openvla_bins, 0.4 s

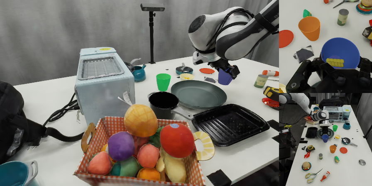R 435 -92 677, 69 44 57, 36 48 -80, 74. Camera 386, -4 -85 -52

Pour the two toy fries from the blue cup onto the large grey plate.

128 127 128 128 128 128 99
